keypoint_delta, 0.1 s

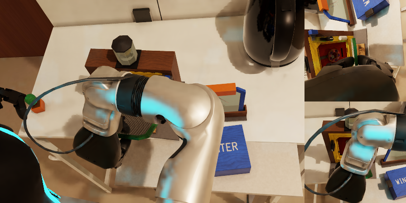R -168 560 246, 34 76 56, -23 64 -73, 4, tips -28 80 123, -24 92 119, -56 44 54. L -413 539 285, 28 94 -22, 59 1 81, 27, tips 7 67 131, 3 101 134, 43 41 59. Camera 708, -17 86 48, 98 20 0

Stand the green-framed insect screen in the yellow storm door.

R499499504501500499502495506t500500500i500501500m500500500 L500500500504500505496500494i500500500
